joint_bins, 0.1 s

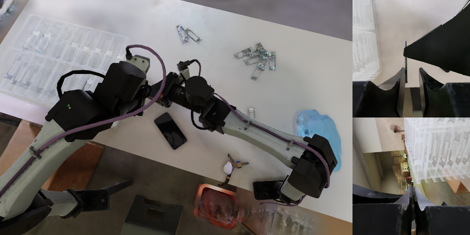R joints 49 116 88 19 -9 87, 357 101 265, 52 84 -16, -7 -15 -99, 2. L joints -45 104 113 -64 -15 -19, 325 119 265, 57 -21 -79, -36 -93 -1, 21. Camera 126 12 788, 25 -1 -97, -6 -100 0

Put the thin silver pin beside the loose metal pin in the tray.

128 128 128 128 128 129 0 128 129 129 127 128 128 62
